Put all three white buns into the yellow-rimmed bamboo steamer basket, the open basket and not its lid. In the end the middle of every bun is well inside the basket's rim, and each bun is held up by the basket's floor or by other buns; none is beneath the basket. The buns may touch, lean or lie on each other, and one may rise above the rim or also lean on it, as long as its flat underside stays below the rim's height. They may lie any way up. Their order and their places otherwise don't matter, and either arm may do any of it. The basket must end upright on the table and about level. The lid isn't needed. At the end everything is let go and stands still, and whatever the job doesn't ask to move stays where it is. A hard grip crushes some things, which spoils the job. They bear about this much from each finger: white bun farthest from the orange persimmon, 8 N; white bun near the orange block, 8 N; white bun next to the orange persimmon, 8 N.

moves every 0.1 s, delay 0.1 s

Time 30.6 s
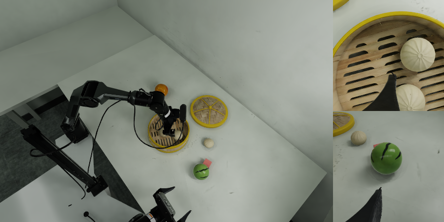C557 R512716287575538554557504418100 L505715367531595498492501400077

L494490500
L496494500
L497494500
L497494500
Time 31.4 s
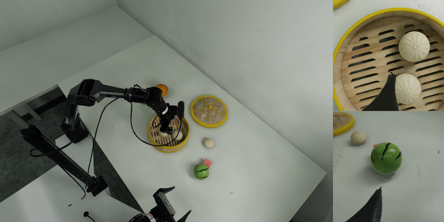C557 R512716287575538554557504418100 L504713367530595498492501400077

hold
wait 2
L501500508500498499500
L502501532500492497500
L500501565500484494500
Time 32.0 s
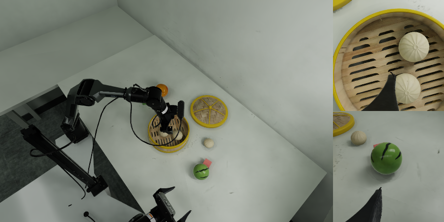C557 R512716287575538554557504418100 L503712368531595499493501400077

L495503600500476490500
L485503622501470488500
L472502630502468486500
L460502624503468486500
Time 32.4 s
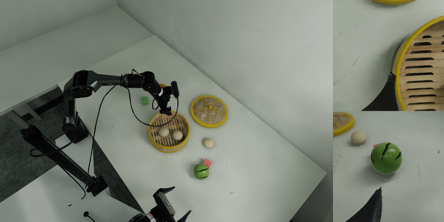C557 R512716287575538554557504418100 L498713405539591511523502403077

L454501609504471487500
L456500586504476489500
L469500556503484491500
L485500527502491494500
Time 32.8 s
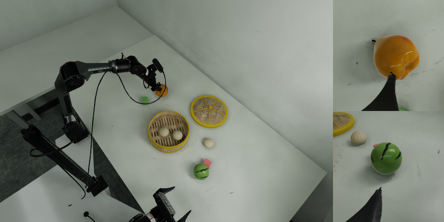C557 R512716287575538554557504418100 L484713434543586526548502412077

L496501510501497496500
L500501503
L500501502
L501501501
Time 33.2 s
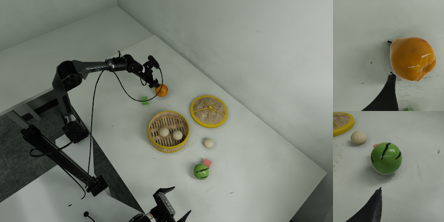C557 R512716287575538554557504418100 L482712438545585529552502414077

L501502501
L501502501
hold
hold
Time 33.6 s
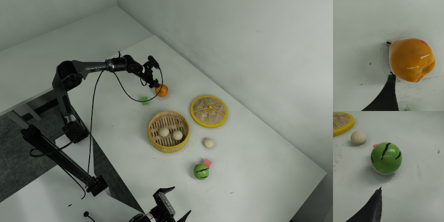C557 R512716287575538554557504418100 L482712438546584529552501415077

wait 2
R500499500
R500497501499500501500
R500493502498499502500
R501487503497498503500
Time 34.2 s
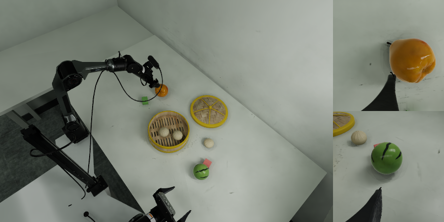C557 R512716287575538554558504418100 L482712438546584529552501415077

R502481504496498504500
R503478506496498506500
R505476508494497506500
R507474511493496507500
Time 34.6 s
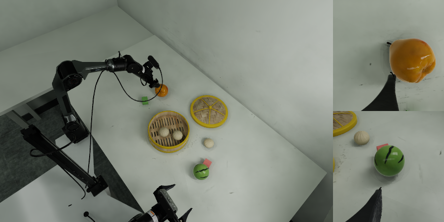C557 R513710289571545554559504419100 L482712438546584529552501415077

R510473515492496508500
R514473519492495509500
R517474522491495509500
R520476527491495509500
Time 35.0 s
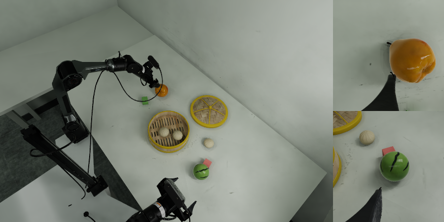C557 R516702294565555553562503421100 L482712438546584529552501415077

R523480532490495510500
R526484536490495510500
R529489538489495510500
R530494542489494510500
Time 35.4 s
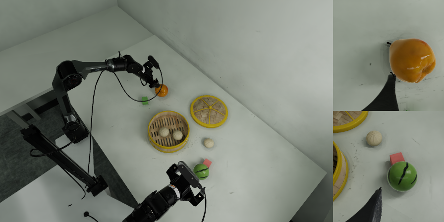C557 R524695304555567550565503424100 L482712438546584529552501415077

R531500545489494510500
R530507547488493509500
R529514548489494509500
R527520549489494509500
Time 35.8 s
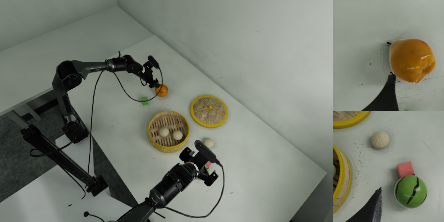C557 R535696319543579544570502428100 L482712438546584529552501415077

R526524548489494509500
R523529546489494508500
R520533543489494507500
R517535540490495507500
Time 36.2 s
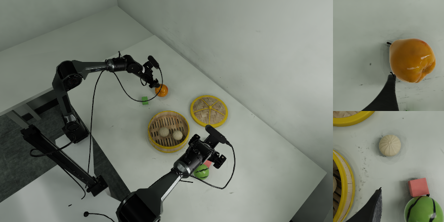C557 R543704335532587537573502432100 L482712438546584529552501415077

R515536536490495506500
R512535531491495506500
R509534526492496505500
R506530522493496504500
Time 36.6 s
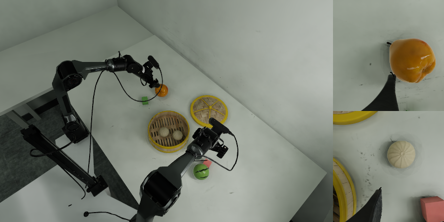C557 R549718348522593528576502436100 L482712438546584529552501415077

R504525518494497503500
R503519513496497502500
R502512508497498501500
R501505504
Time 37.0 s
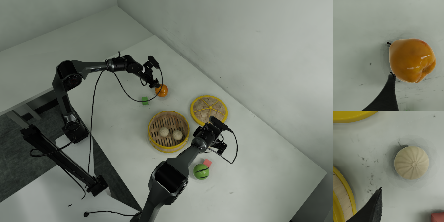C557 R550726353518595525578502437100 L482712438546584529552501415077

R500501502
hold
hold
hold
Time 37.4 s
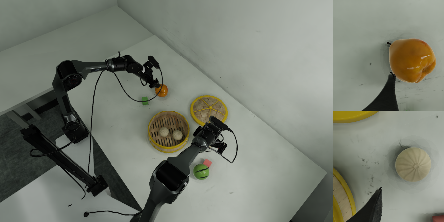C557 R550726353518595525578501437100 L482712438546584529552501415077

hold
hold
hold
hold
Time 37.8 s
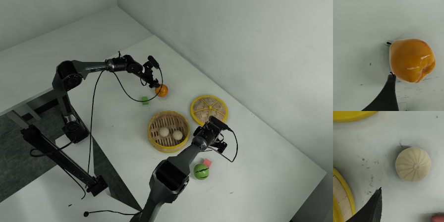C557 R550726353518595524578501438100 L482712438546584529552501415077

hold
R503513507500499500479
R505527514500499500479
R505528515500500500489
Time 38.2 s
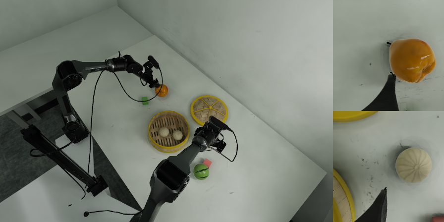C557 R550729355517596523579501438080 L482712438546584529552501415077

R506530515
R509531515
R510530514
R509528512
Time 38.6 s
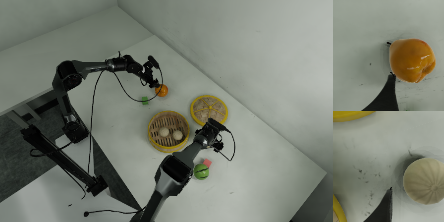C557 R551741359517596522579500439079 L482712438546584529552501415077

R507519509
R506512507
R505504506502500498464
R504500505502500498464
